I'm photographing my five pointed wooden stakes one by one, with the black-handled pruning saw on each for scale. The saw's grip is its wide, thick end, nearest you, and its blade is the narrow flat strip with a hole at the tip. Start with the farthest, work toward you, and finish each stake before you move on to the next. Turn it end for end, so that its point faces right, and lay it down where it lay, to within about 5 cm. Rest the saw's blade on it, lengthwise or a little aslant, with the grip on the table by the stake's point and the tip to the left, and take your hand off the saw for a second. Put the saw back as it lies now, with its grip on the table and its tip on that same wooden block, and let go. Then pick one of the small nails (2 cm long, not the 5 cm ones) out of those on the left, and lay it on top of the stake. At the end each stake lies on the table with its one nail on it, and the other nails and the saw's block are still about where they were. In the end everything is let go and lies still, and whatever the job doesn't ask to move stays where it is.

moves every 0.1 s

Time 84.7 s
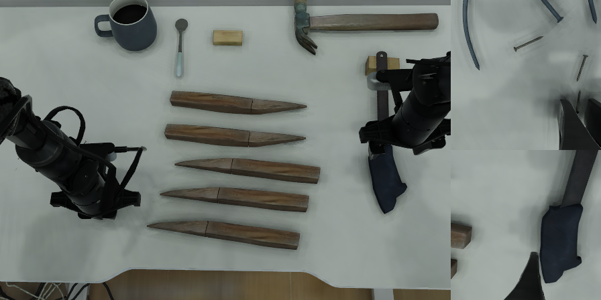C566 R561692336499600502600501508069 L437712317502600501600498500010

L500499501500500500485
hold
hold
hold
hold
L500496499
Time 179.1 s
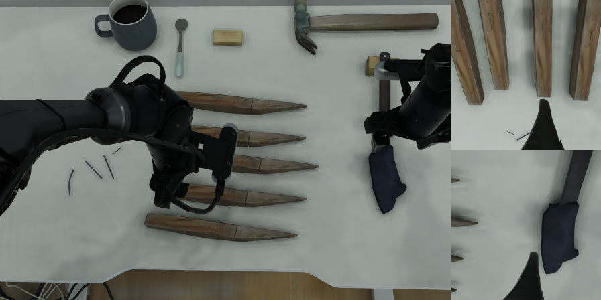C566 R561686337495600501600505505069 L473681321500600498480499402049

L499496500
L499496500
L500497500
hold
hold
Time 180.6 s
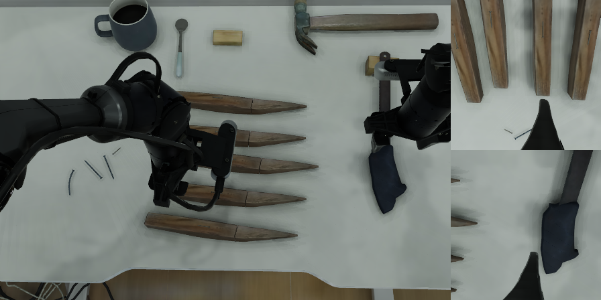C566 R561686337495600501600505505069 L473680321501600498482498402049

done
